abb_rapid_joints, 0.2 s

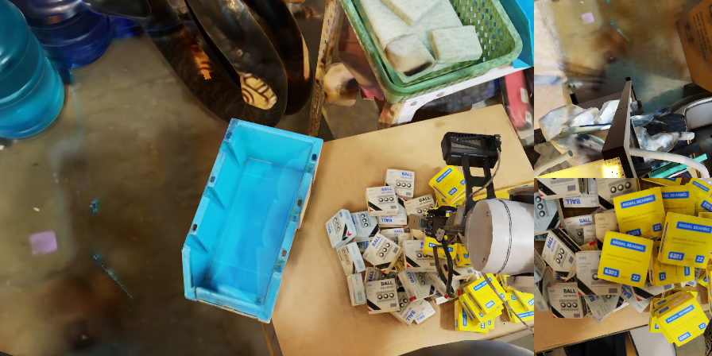R joints 51 -41 -74 -126 75 42 -11, 363 -298 156, 35 -9 -93, -32 -95 -3, 121. L joints 117 15 -147 -106 -14 11 -72, 461 341 474, 54 -14 -83, -29 -96 -3, 121. Camera 186 27 1016, 34 -9 -94, -26 -96 0
T_ROB_R: MoveAbsJ [50.9,-40.7,-74.2,-126.1,75.3,42.0,-11.0], vmax, fine, tool0;
T_ROB_R: g_MoveTo 120.6;
T_ROB_L: MoveAbsJ [116.7,14.6,-147.2,-106.2,-14.3,11.4,-71.6], vmax, fine, tool0;
T_ROB_L: g_MoveTo 120.6;

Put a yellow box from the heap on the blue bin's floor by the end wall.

T_ROB_R: MoveAbsJ [48.6,-44.5,-72.5,-123.3,85.8,41.6,-14.1], vmax, fine, tool0;
